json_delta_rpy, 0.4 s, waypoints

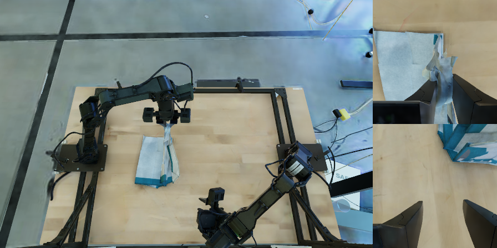R -213 -32 96, 48 55 -68, 86 -14 49, 38. L 97 103 163, -18 -3 -98, -4 -100 4, 13. Camera -298 38 1049, 41 -1 -91, -1 -100 1

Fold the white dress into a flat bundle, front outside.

{"right": {"position": {"x": -0.1, "y": -0.1, "z": -0.1}, "rotation": {"roll": 0.2, "pitch": -0.2, "yaw": 0.0}}, "left": {"position": {"x": -10.7, "y": 16.2, "z": 4.4}, "rotation": {"roll": -7.0, "pitch": 1.4, "yaw": -0.9}, "grip": 0.00}}
